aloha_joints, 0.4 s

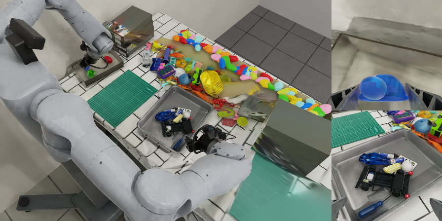R joints -14 0 -17 -83 58 -15 59, 357 -353 188, 34 72 -60, 91 -43 -1, 78. L joints -8 -69 76 -80 121 -41 38, 346 374 32, -23 50 -84, 97 23 -13, 43. Camera -79 -604 1050, 41 39 -82, 69 -73 0
[-0.136, -1.198, 1.321, -1.389, 2.110, -0.723, 0.655, 0.55, -0.247, -0.001, -0.301, -1.449, 1.014, -0.261, 1.023, 1.00]

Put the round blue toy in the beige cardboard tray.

[-0.131, -1.220, 1.346, -1.383, 2.078, -0.702, 0.641, 0.00, -0.247, -0.001, -0.301, -1.449, 1.014, -0.261, 1.023, 1.00]
